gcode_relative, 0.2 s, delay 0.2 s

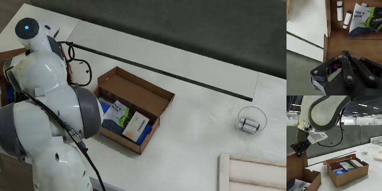R 597 462 224, 34 23 -91, -55 83 1, 0. Camera -11 -160 1253, 47 17 -86, 34 -94 0

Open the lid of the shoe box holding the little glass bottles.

G91 G1 X18.8 Y12.6 Z-5.9 A0.0 B0.0 C0.0 S0.3
